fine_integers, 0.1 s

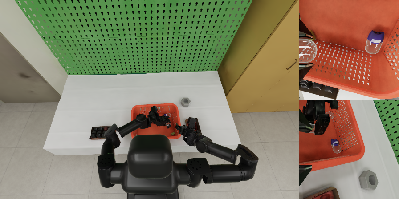R 391 -235 213, 70 22 -68, -3 -94 -33, 54. L 447 -143 132, 9 -62 -78, 28 -73 62, 40. Camera -89 -21 1403, 53 3 -85, 1 -100 -2
39099,-23489,21334,-26229,2272,-10608,5434,44679,-14348,13225,24314,3929,-95,4034

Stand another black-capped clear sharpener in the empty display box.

38623,-20875,21628,-24997,2689,-11785,5488,45444,-14654,14317,22897,5084,-664,0
